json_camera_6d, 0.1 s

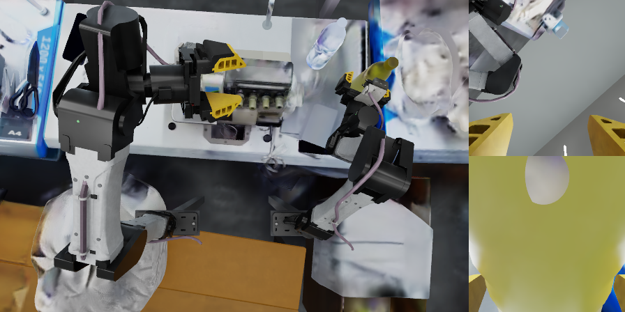R 410 -233 810, 39 -90 21, 92 39 -4, 94. L 2 -121 424, 95 -11 28, 11 -73 -67, 56. Camera 1166, -1 -7 -100
{"right": {"position": [0.410, -0.233, 0.810], "rotation": [0.051, -0.207, -0.977, 0.919, 0.393, -0.035], "gripper": 0.094}, "left": {"position": [0.002, -0.121, 0.424], "rotation": [-0.283, -0.673, 0.683, 0.113, -0.730, -0.674], "gripper": 0.056}}

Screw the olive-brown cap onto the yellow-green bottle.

{"right": {"position": [0.410, -0.233, 0.810], "rotation": [0.049, -0.207, -0.977, 0.919, 0.393, -0.037], "gripper": 0.090}, "left": {"position": [0.002, -0.120, 0.424], "rotation": [-0.282, -0.674, 0.683, 0.113, -0.730, -0.674], "gripper": 0.056}}
